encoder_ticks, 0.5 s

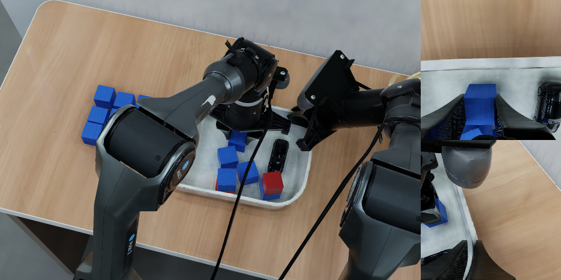R joints -10 111 -68 52 60 -105, 379 -51 68, 15 66 -73, 94 -33 -11, 10. L joints -22 111 -74 1 61 -21, 332 39 34, -4 2 -100, 0 -100 -2, 29. Camera -115 -28 959, 41 11 -90, 26 -97 0
1931,3314,1272,2635,2727,853,10,1798,3307,1210,2064,2744,1810,29

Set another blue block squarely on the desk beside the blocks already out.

1931,3314,1272,2635,2727,853,5,1802,3232,1181,2059,2812,1810,0
